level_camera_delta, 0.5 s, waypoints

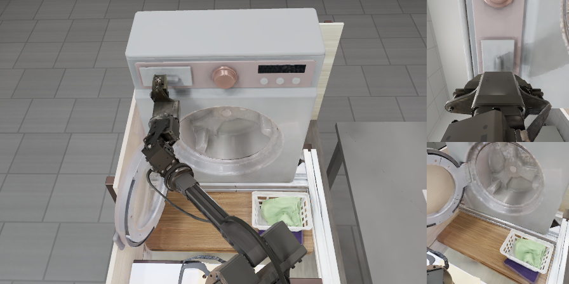R -116 500 516, 0 1 100, -1 100 -1, 37. Camera 927, -3 80 60, 100 4 0

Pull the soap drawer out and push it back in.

R505501515499503500463
